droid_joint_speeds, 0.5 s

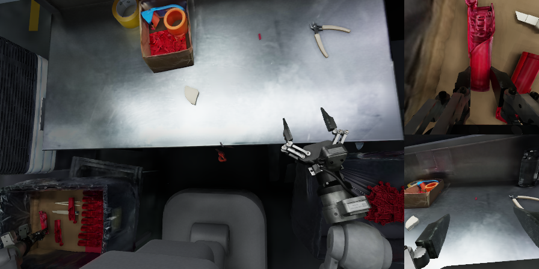R joints -98 65 74 135 40 -34 -25, 417 -329 174, 93 26 -25, 27 -96 -2, 88. L joints 102 -47 -65 -44 -20 17 31, -59 820 -302, 14 31 -94, 37 -90 -24, 25. Camera 301 -206 781, 11 20 -97, 2 -98 -20

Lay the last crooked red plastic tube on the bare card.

[0.00, 0.00, 0.00, 0.00, 0.00, 0.00, 0.00, 0.00, -0.06, 0.01, 0.04, 0.07, 0.01, -0.03, 0.00, 0.52]
